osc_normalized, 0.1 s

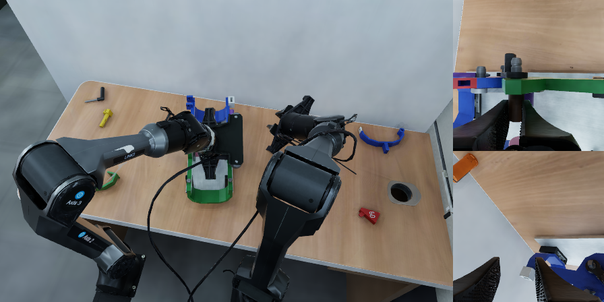R 403 -137 122, 58 46 -67, -81 44 -40, 34. L 308 -5 103, 49 -15 -86, -87 -20 -46, 14. Camera -178 -117 807, 56 11 -82, 20 -98 1

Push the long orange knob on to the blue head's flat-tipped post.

[0.040, -0.043, -0.015, 0.042, 0.035, -0.096, 0.23, 0.000, 0.000, 0.000, 0.000, 0.000, 0.000, 1.00]
